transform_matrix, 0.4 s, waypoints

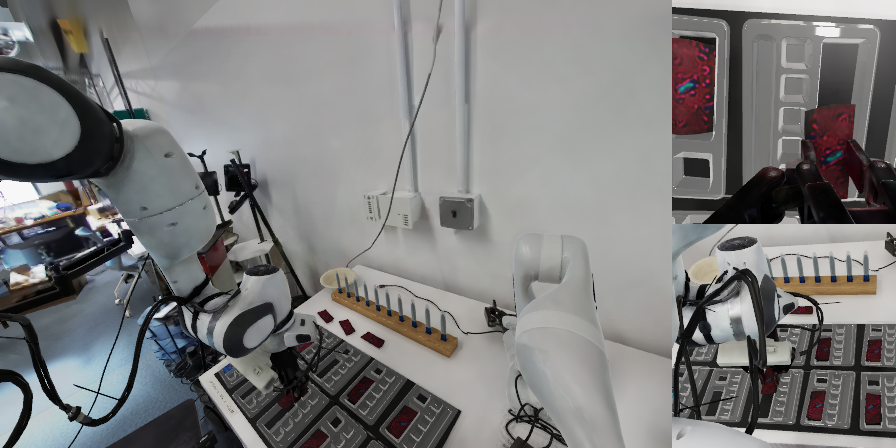R 404 110 52, -3 1 -100, -23 97 2, 27. Camera 290 -402 644, 50 80 -34, 81 -57 -16
matrix: -0.972 -0.235 -0.029 0.404 -0.235 0.972 0.012 0.110 0.025 0.018 -1.000 0.052; gripper: 0.027

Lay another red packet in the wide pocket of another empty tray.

matrix: -0.984 -0.179 0.003 0.366 -0.179 0.984 0.004 0.115 -0.003 0.004 -1.000 0.049; gripper: 0.000
